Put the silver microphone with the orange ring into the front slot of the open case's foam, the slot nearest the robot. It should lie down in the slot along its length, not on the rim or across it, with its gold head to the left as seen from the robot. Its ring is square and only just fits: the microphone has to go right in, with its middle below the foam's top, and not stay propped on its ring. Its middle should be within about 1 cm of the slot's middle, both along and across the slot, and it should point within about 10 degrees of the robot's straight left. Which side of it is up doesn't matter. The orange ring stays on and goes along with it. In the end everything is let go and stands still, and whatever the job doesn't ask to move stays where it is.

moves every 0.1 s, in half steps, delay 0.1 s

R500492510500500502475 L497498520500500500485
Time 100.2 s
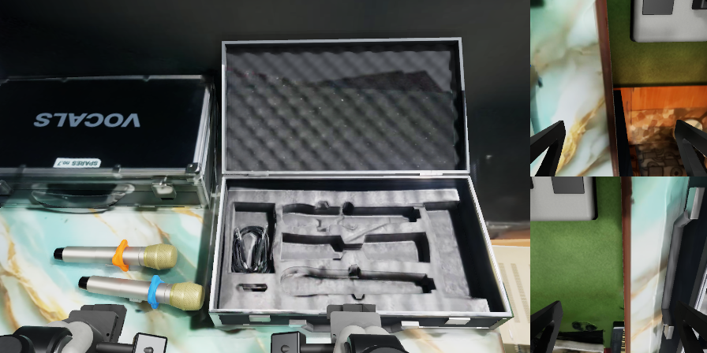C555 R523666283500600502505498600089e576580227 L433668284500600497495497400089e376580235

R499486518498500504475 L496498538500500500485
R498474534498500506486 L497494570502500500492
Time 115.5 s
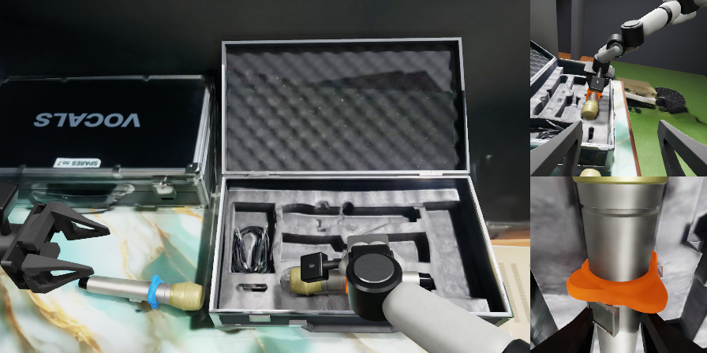C555 R539683321518598509503490599034e565594246 L438630313600504492493483402061e371605231

R492506502486500503490
R492506502488498503490
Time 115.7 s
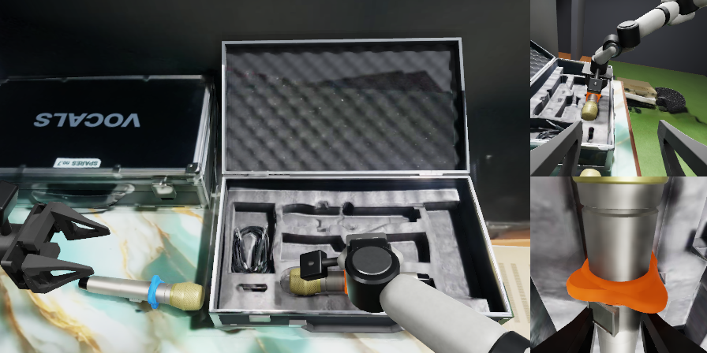C555 R539684321518598504504495600034e563594248 L438630313600504492493483402061e371605231

R492506502492498500490
R494506502
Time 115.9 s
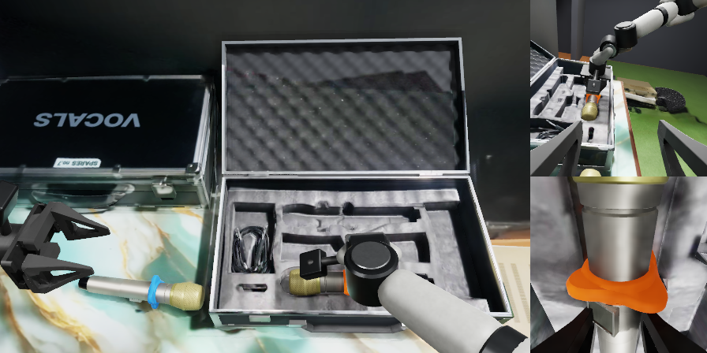C555 R539685321518598501504498600034e562595249 L438630313600504492493483402061e371605231

R494506502496500498490
R496506500
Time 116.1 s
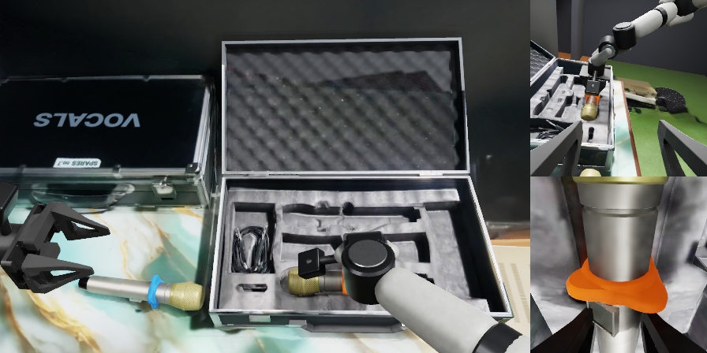C555 R538686322518598500504499600034e561596250 L438630313600504492493483402061e371605231

R496504498
hold
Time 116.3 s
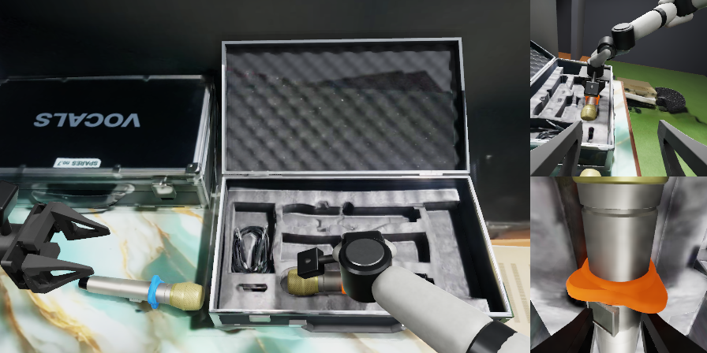C555 R538686322518598499504500600034e561596250 L438630313600504492493483402061e371605231

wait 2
R498500498498500500514
R498500498498500500507
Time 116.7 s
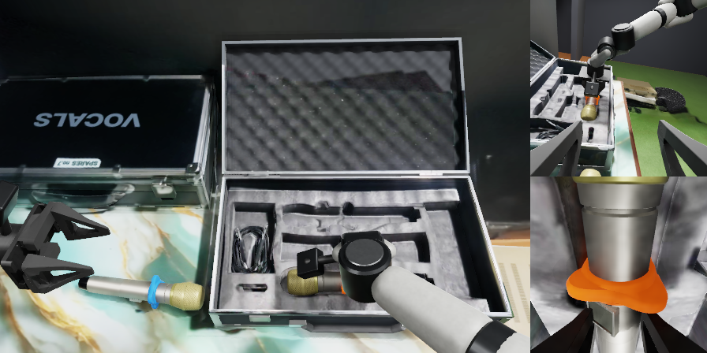C555 R538686322519598499504500600034e561596250 L438630313600504492493483402061e371605231

R500500498498500500506
hold
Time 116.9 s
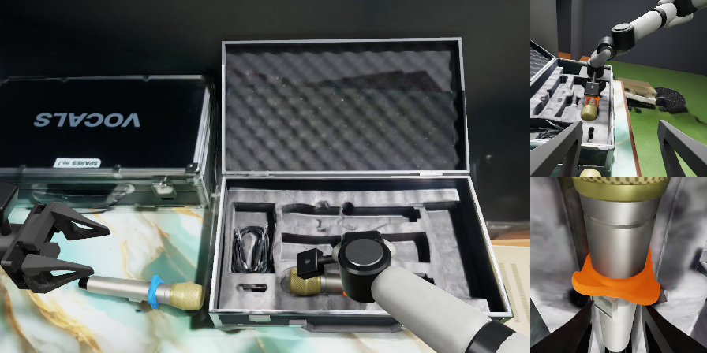C555 R538686321519598499504501600037e561596251 L438630313600504492493483402061e371605231

hold
hold
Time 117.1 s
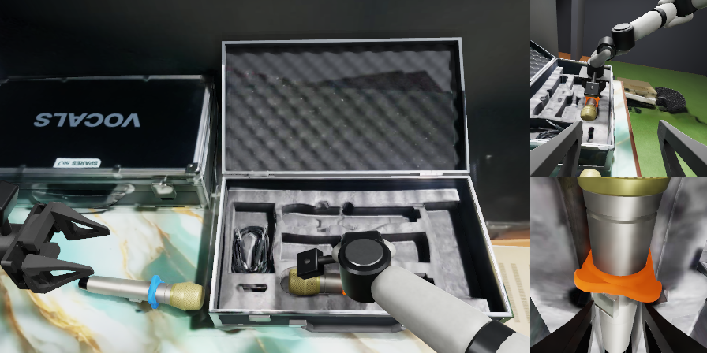C555 R538686321519598499504501600037e561596251 L438630313600504492493483402061e371605231

R500488500
R500474500
R500440500
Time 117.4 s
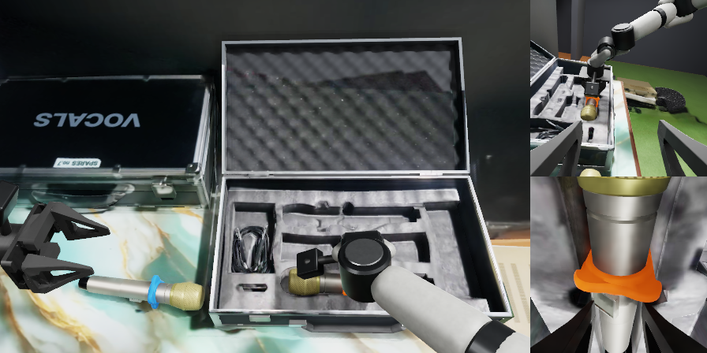C555 R538686321519598498504501600037e561595250 L438630313600504492493483402061e371605231

R502412502
R506402502
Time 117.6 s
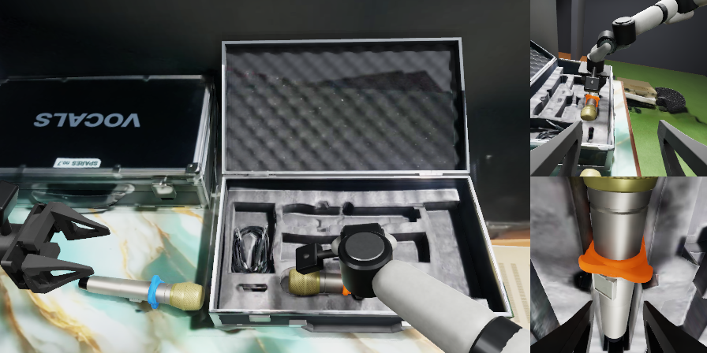C555 R537679322519598499503501600039e561592250 L438630313600504492493483402061e371605231

R506408498
R504430496
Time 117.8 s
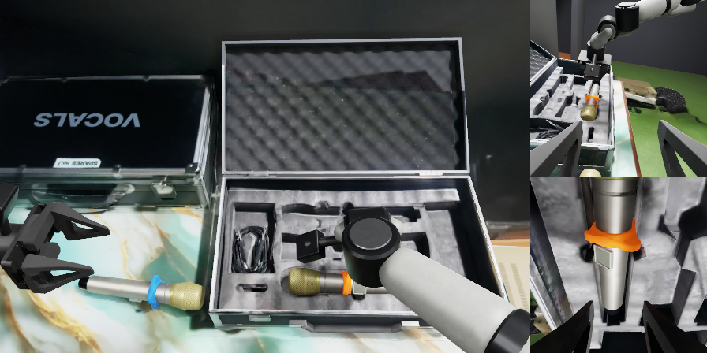C555 R538667323519598499503500600039e562585248 L438630313600504492493483402061e371605231

R504448496
R504478494
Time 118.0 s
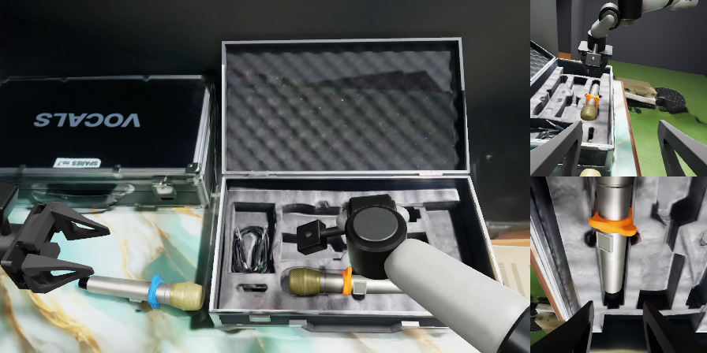C555 R538663323519598500503500600039e563583248 L438630313600504492493483402061e371605231

R502494492
R500500494
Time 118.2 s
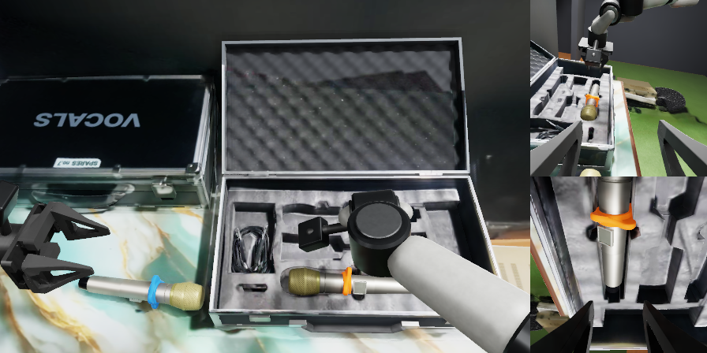C555 R538661323520598499503500600039e563582247 L438630313600504492493483402061e371605231

R500500494
R500500494
R500500492
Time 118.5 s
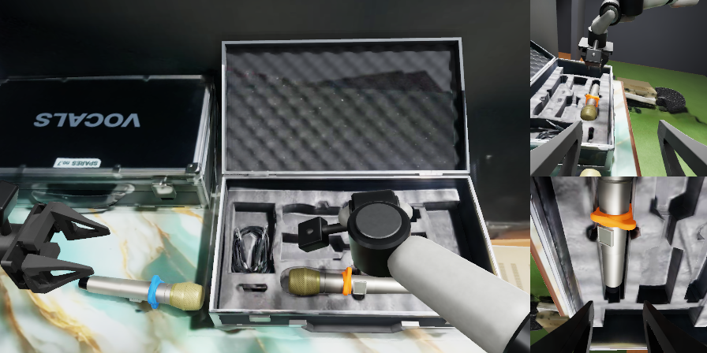C555 R538661323519598499503500600039e563581247 L438630313600504492493483402061e371605231

R500500494
hold
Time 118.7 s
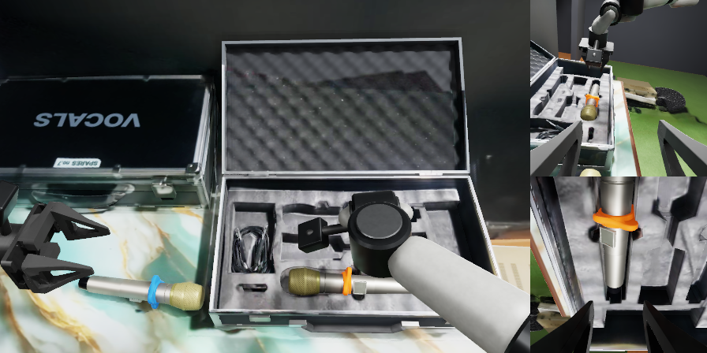C555 R538661322519598499503500600039e563581247 L438630313600504492493483402061e371605231

hold
hold
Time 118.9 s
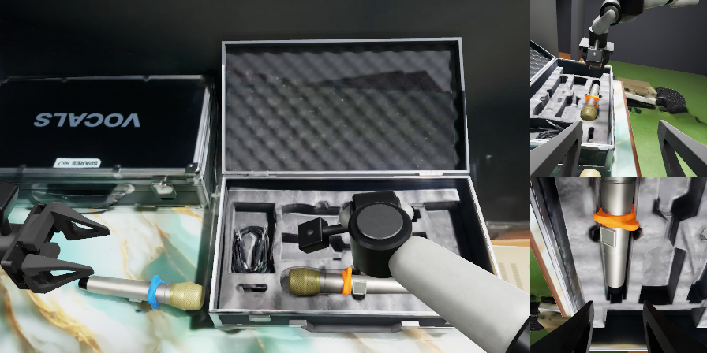C555 R538661322519598499504501600039e563581247 L438630313600504492493483402061e371605231

hold
hold
